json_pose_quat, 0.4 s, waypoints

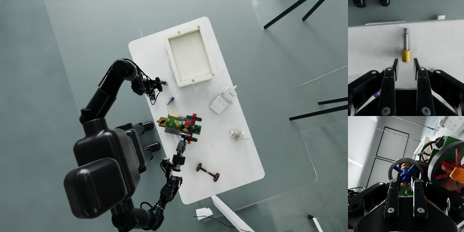R 367 -5 197, 52 86 1, 23 -13 -96, 24. L 271 338 41, 11 -2 -99, 5 100 -1, 30. Camera 334 84 1414, 1 4 -100, 95 -32 0
{"right": {"position": [0.367, -0.005, 0.197], "rotation": [0.651, -0.699, 0.096, -0.280], "gripper": 0.024}, "left": {"position": [0.271, 0.338, 0.041], "rotation": [0.053, 0.026, 0.998, -0.006], "gripper": 0.030}}

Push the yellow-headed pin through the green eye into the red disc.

{"right": {"rotation": [0.652, -0.698, 0.096, -0.280], "gripper": 0.020}, "left": {"position": [0.271, 0.338, 0.031], "rotation": [0.056, 0.031, 0.998, -0.010], "gripper": 0.031}}
